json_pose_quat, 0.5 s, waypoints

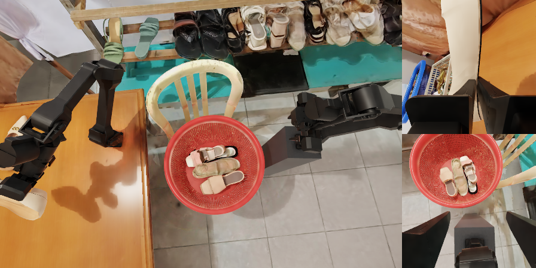R -3 -276 203, 1 41 -91, 100 -3 0, 71. L -217 545 270, -67 60 -45, 65 17 -74, 1. Camera -229 16 921, 27 2 -96, 1 -100 -1
{"right": {"position": [-0.003, -0.276, 0.203], "rotation": [0.148, -0.701, -0.681, -0.152], "gripper": 0.071}, "left": {"position": [-0.217, 0.545, 0.270], "rotation": [0.523, -0.640, -0.560, 0.063], "gripper": 0.001}}

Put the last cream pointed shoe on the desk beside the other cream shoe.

{"right": {"position": [-0.002, -0.275, 0.201], "rotation": [0.142, -0.702, -0.682, -0.148]}, "left": {"position": [-0.197, 0.635, 0.211], "rotation": [0.494, -0.801, -0.334, 0.060], "gripper": 0.000}}
